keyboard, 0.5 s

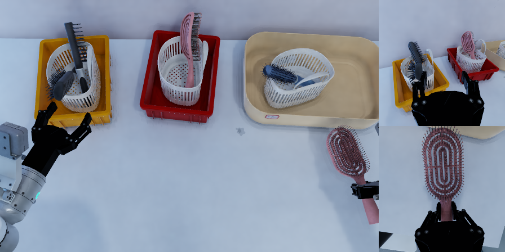R 395 774 219, -8 94 33, 98 1 21, 21. L -231 659 336, 32 12 94, 95 -1 -32, 72. Camera 852, 2 90 43, 100 -2 0

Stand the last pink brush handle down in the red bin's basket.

R> a49 r29 w14 i8 q3 j4 x21 L> d23 s10 e3 l2
